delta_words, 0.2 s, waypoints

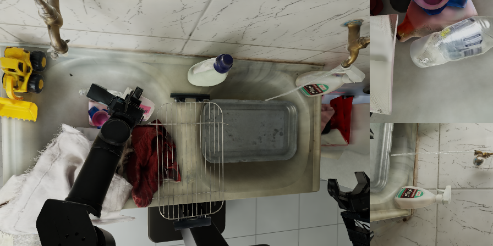R 657 537 -177, -15 25 96, 99 2 15, 107. L -40 811 56, 4 98 18, 47 -18 87, 102. Camera 717, 21 98 -2, 98 -21 0

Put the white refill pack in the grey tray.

L left 1 up 2 away 2 tipaway 0 close 41
